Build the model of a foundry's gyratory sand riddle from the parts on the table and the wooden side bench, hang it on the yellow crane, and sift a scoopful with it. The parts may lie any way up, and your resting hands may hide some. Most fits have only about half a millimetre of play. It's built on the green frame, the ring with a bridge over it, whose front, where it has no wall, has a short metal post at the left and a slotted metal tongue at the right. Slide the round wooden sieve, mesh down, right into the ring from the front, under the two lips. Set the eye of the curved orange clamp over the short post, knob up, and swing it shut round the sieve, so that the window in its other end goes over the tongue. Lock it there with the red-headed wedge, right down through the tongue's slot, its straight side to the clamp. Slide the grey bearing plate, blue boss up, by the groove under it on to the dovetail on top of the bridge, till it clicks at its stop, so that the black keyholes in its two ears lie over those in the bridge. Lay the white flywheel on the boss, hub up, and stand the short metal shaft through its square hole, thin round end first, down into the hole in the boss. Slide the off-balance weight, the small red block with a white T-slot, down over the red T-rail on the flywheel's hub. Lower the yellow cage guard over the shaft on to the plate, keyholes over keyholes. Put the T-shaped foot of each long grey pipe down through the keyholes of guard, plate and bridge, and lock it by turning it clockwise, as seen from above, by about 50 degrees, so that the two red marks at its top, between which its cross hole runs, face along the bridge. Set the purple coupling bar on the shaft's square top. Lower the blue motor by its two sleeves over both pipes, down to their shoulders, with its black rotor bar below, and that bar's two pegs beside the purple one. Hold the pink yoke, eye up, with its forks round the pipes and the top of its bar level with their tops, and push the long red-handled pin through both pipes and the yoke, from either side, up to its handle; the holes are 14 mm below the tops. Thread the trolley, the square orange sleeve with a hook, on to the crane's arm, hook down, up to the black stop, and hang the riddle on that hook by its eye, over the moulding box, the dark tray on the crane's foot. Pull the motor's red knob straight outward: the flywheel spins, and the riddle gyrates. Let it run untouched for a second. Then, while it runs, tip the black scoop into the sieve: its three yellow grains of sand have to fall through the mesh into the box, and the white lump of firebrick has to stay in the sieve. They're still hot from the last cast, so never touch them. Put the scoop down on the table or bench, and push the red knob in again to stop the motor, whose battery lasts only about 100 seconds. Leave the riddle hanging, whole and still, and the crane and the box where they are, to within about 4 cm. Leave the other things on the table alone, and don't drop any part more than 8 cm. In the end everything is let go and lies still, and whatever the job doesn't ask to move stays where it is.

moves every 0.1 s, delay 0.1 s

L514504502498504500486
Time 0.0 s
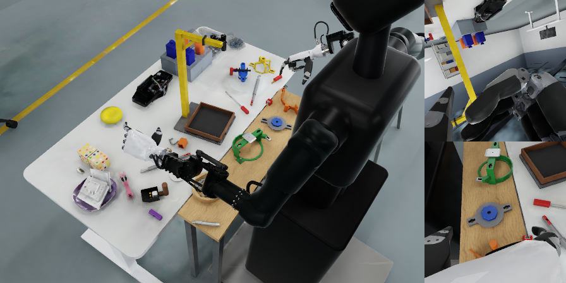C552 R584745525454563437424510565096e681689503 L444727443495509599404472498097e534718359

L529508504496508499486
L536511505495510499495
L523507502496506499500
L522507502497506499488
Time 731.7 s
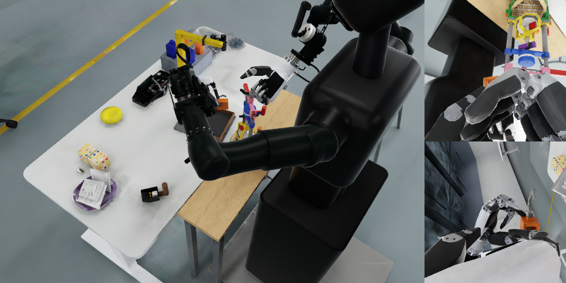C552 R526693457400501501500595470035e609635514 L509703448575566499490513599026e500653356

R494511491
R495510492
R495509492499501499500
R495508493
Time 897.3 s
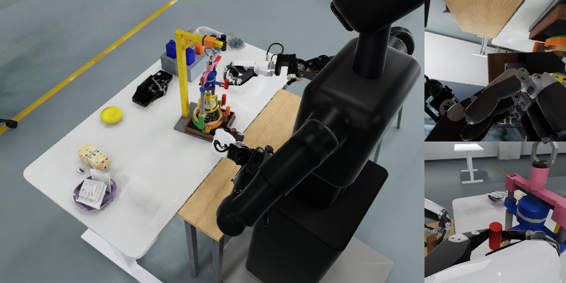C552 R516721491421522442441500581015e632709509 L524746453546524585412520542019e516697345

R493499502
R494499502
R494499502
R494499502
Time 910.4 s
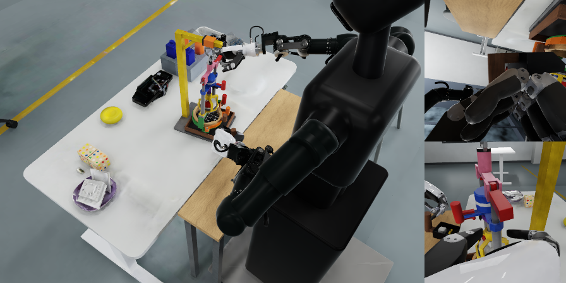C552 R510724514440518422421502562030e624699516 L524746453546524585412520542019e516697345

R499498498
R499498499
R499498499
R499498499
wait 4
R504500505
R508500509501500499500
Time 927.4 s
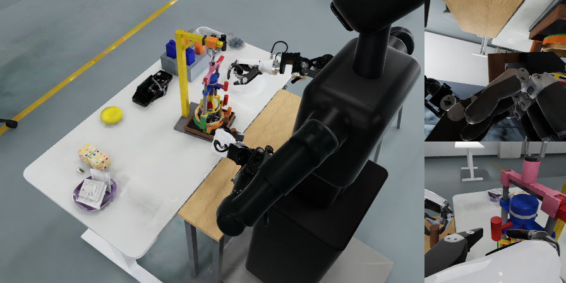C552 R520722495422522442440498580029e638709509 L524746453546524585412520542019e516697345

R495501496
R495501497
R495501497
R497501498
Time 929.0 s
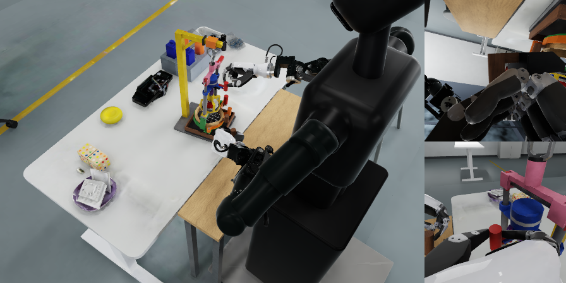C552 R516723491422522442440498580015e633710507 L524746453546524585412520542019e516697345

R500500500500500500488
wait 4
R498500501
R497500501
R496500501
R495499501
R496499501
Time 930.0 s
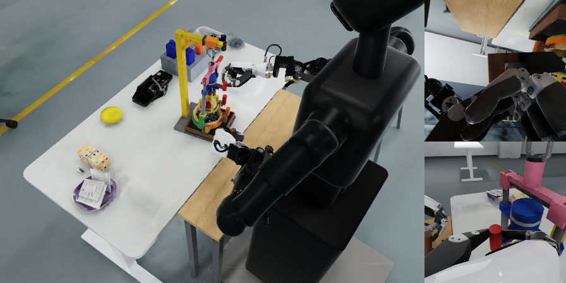C552 R514723492421522442440498580015e632710507 L524746453546524585412520542019e516697345

R496499502
R496499502
R496499502
R496499502
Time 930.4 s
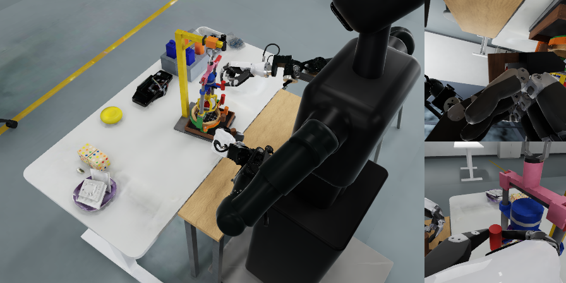C552 R513723492422522442440498580015e630710507 L524746453546524585412520542019e516697345

R496499502
R496499502
R496499502
R495499502
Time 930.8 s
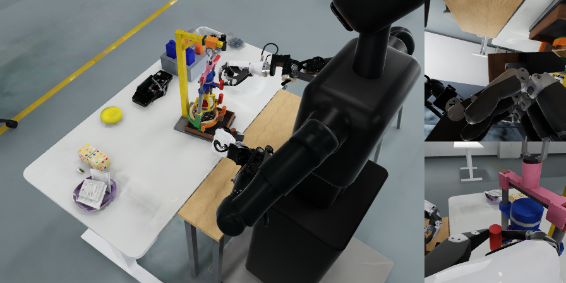C552 R512723493422522442440498580015e629710507 L524746453546524585412520542019e516697345

R495499502
R496499502
R497499502
R496500502
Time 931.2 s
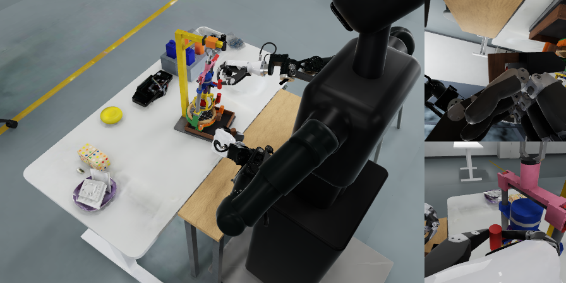C552 R510723494422522442440498580015e628710507 L524746453546524585412520542019e516697345

R495500502
R495499502
R497499502
R498499502
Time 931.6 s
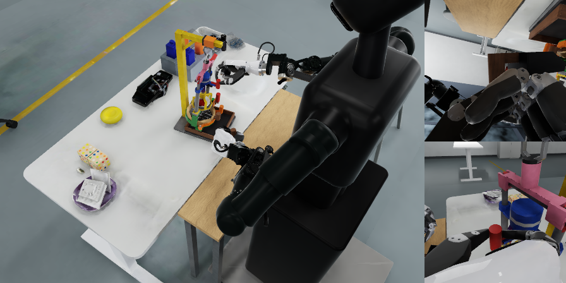C552 R508723494422522442440498580015e626709507 L524746453546524585412520542019e516697345

hold
hold
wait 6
R503501499
R506501497
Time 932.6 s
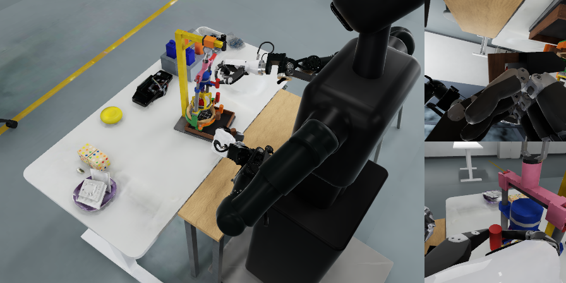C552 R508723495422522442440498580015e626709507 L524746453546524585412520542019e516697345

R506501497
R506502497
R507502496
R507502496
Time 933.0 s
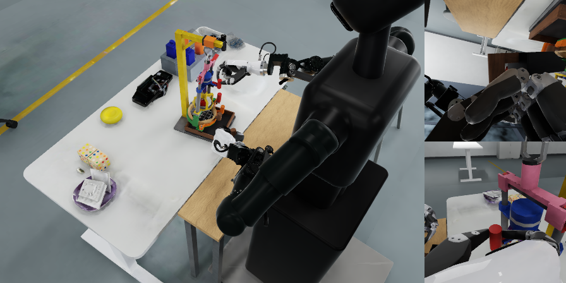C552 R510723494421522442440498580015e628710507 L524746453546524585412520542019e516697345

R505502497
R504502497
R505502497
R505502497
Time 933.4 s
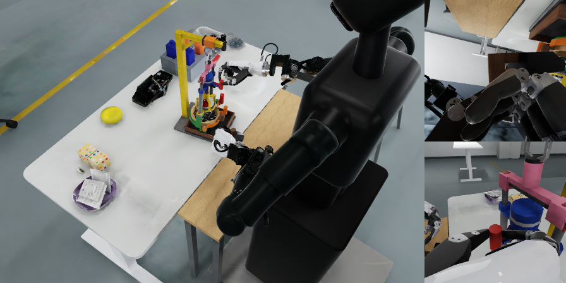C552 R512723493421522442440498580015e629710507 L524746453546524585412520542019e516697345

R505502497
R504502497
R504502497
R505503497
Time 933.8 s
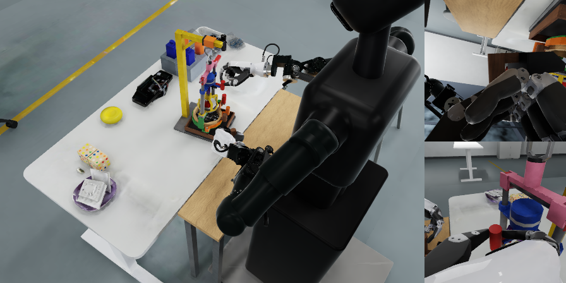C552 R513723493421522442440498580015e630710507 L524746453546524585412520542019e516697345

R504503497
R504503497
R505504496
R504504497
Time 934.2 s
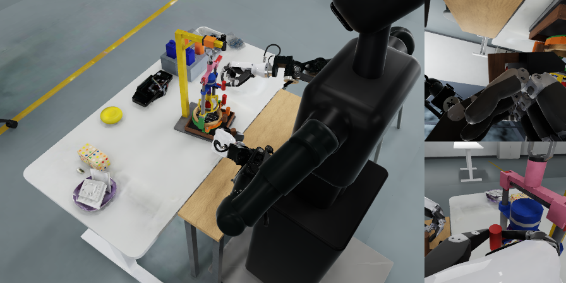C552 R514723492421522442441497580015e631710507 L524746453546524585412520542019e516697345

R503504497
R503504498
R504504497
R504504497
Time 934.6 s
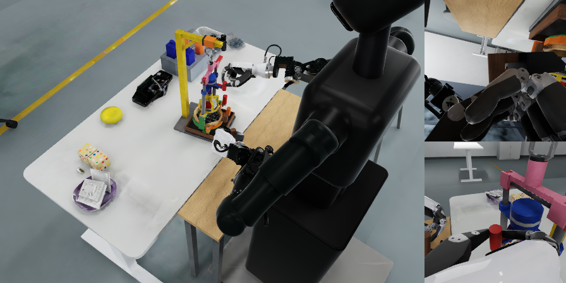C552 R514724492421522442441497580015e632710507 L524746453546524585412520542019e516697345

R503504497
R503504498
R503504498
R504504497
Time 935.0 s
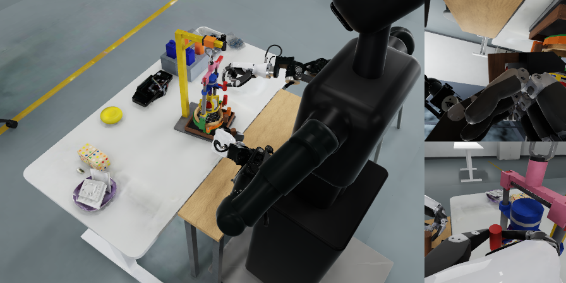C552 R515723492421522442441497580015e632711507 L524746453546524585412520542019e516697345

R503504498
R502504499
R501504499
R501504499
R501504499
R501504499
R501504499
R501504499
R501504499
R501504499
R501504499
R501504499
R501504499
R501504499
R502504499
R502504499
R502504499
R502504499
R503504499
R503504499
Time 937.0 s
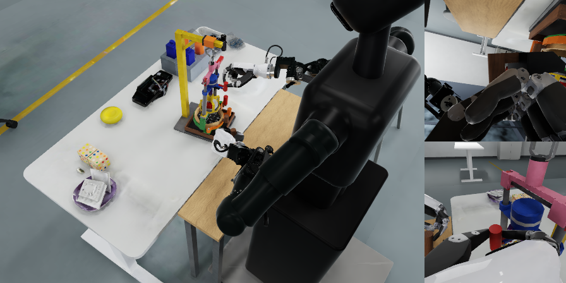C552 R516723491421521442440497580015e633711507 L524746453546524585412520542019e516697345

R503504499
R502504498
R502504498
R502504498
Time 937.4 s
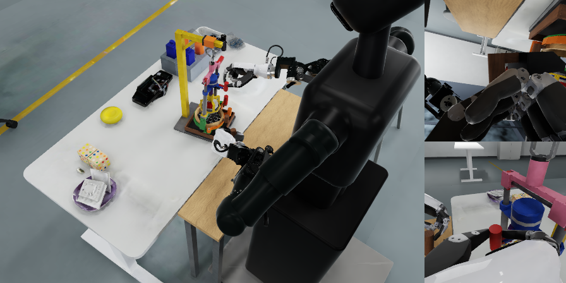C552 R516723491421522442440497580015e633711507 L524746453546524585412520542019e516697345

R503505498
R503505498
R502504499
R502504499
R502504499e502503496
R502504499
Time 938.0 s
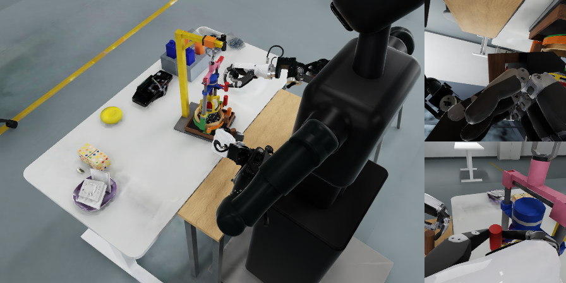C552 R516724491421522442440497580015e634711507 L524746453546524585412520542019e516697345

R501504498
R501504499
R501504499
R501504499
R501504499
R501504499
R501504500
R501504500
R502504500
R502504499
R502504499
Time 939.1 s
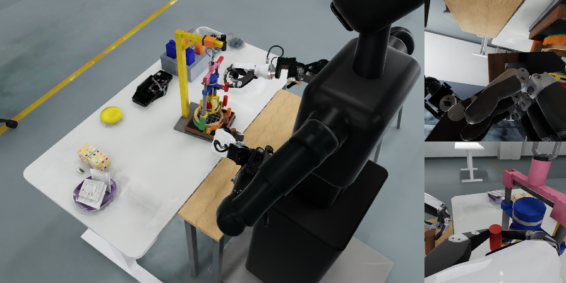C552 R516724491421521442440497580015e634711506 L524746453546524585412520542019e516697345

R503504499
R503504499
R502503500
R502503500
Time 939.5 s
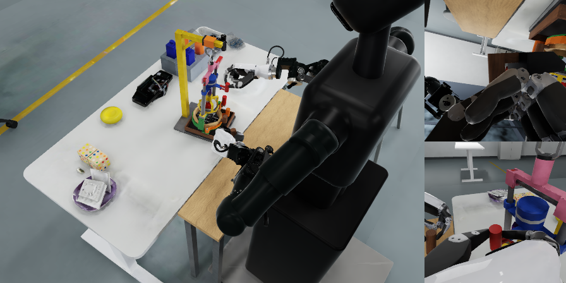C552 R517724491421522442440497580015e634712506 L524746453546524585412520542019e516697345

R502503500
R502503499
R502503499
R503503499
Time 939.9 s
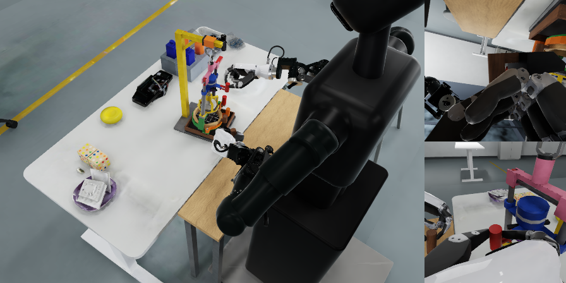C552 R517724490421522442440497580015e635712506 L524746453546524585412520542019e516697345

R503503500
R502503500
R502503500
R502503499
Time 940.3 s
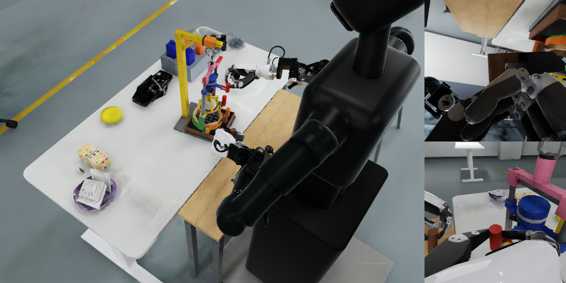C552 R518724490421522442440497580015e635712506 L524746453546524585412520542019e516697345

R502503499
R502503499
R503503499
R502503500
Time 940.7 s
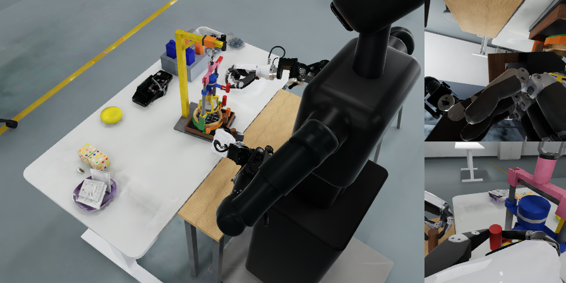C552 R518724490421522442440497580015e635712506 L524746453546524585412520542019e516697345

R502503500
R501503500
R501503500
R499502501
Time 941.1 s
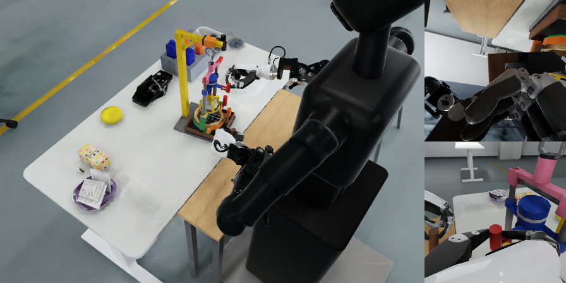C552 R518724490421522442440497580015e635712506 L524746453546524585412520542019e516697345

R497500501
R496499502
R495498503
R497498502
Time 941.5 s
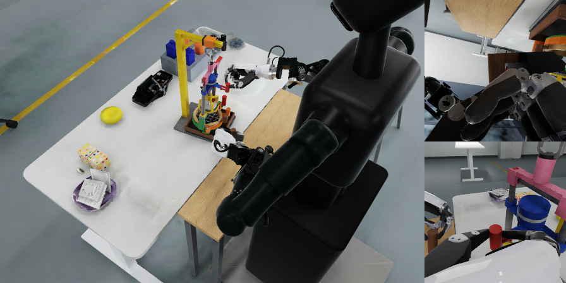C552 R517724491422522442440498580015e635711506 L524746453546524585412520542019e516697345

R498498501
R499498501
R499498501
hold
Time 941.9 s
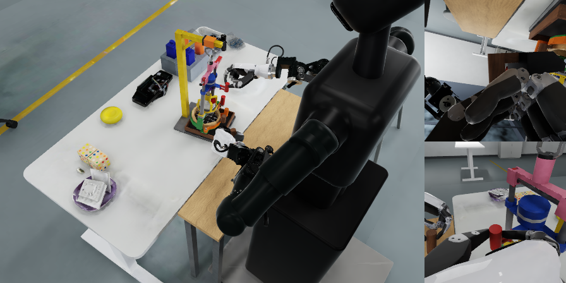C552 R517724491422522442440498580015e634711506 L524746453546524585412520542019e516697345

hold
hold
hold
hold
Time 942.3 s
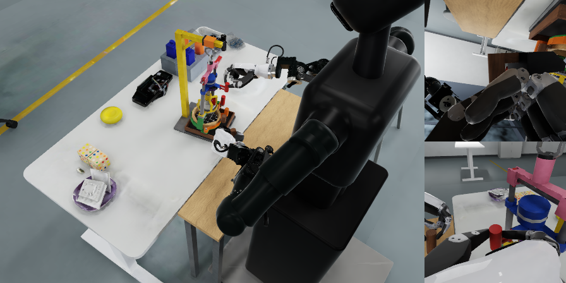C552 R517724491422522442440498580015e634711506 L524746453546524585412520542019e516697345

hold
R500499499500500501523
R500499499500500501523
R500499499500500501516
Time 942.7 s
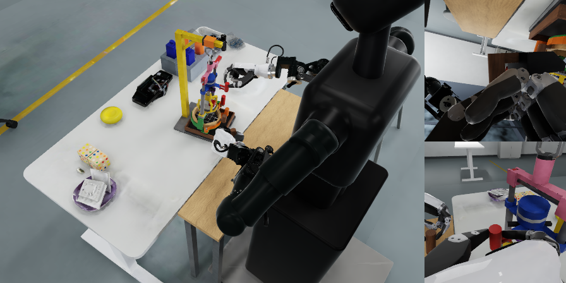C552 R517724491421522442440498580021e634711506 L524746453546524585412520542019e516697345

R500500499500500500505
hold
hold
hold
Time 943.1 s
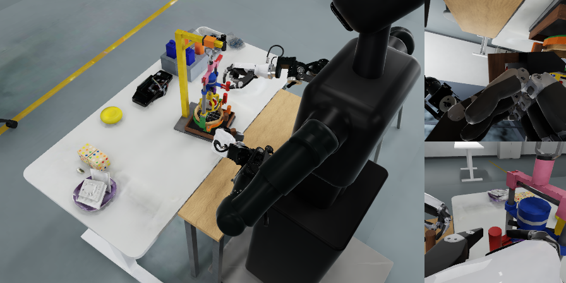C552 R517724491421522442440498580029e634711506 L524746453546524585412520542019e516697345

R505498503
R509497507
R511498510
R510499508
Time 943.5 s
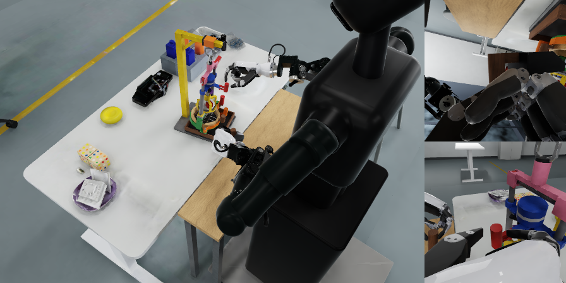C552 R519723492421522442440497580029e636711507 L524746453546524585412520542019e516697345

R509499507
R508499507
R507499506
R507499506
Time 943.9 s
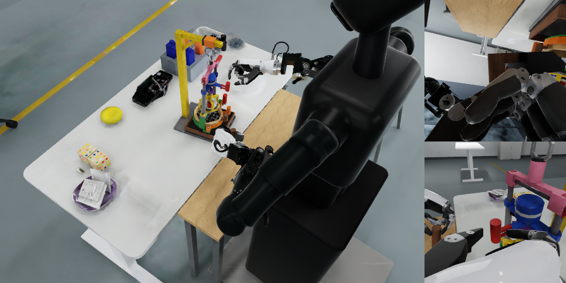C552 R522722495421522442440497580029e640709508 L524746453546524585412520542019e516697345

R507499505
R506499505
R504500504
R504500504
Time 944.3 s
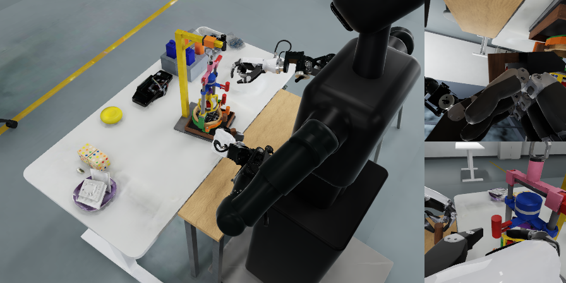C552 R524721496421522442440497580029e642708509 L524746453546524585412520542019e516697345

R504499504
R504499504
R504499504
R504499504
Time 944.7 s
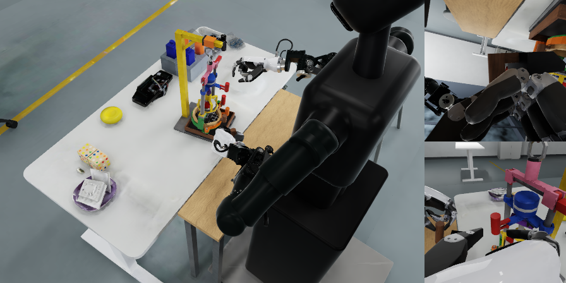C552 R525721497421522442440497580029e644708510 L524746453546524585412520542019e516697345

R504499504e504493506
R504500503e504493506
R504498504
R504498504
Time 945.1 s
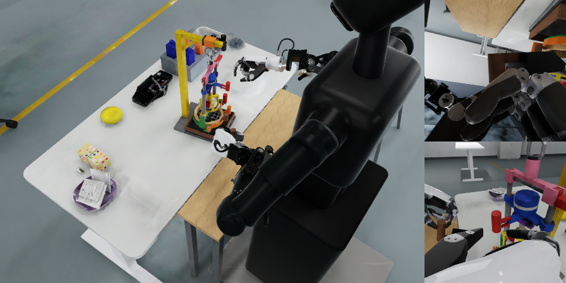C552 R527721498421522442440498580029e645706511 L524746453546524585412520542019e516697345

R504498504
R504499504
R502500502
hold
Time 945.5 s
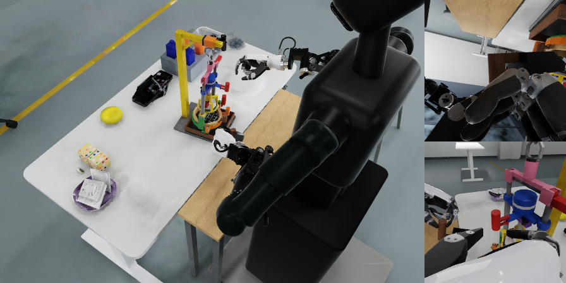C552 R528720499421522442440497580029e646705512 L524746453546524585412520542019e516697345

hold
hold
hold
hold
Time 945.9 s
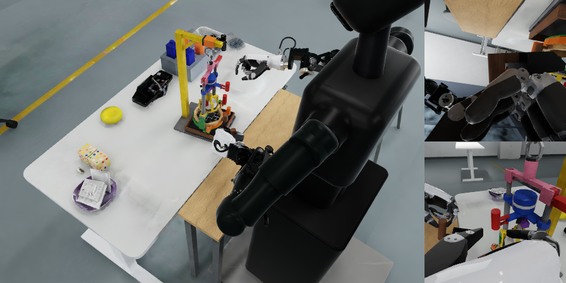C552 R528720499421522442440497580029e646705512 L524746453546524585412520542019e516697345

hold
hold
hold
hold
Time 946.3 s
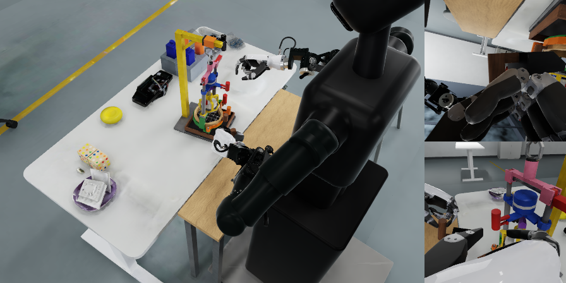C552 R528720499421522442440497580029e646705512 L524746453546524585412520542019e516697345

hold
hold
hold
hold
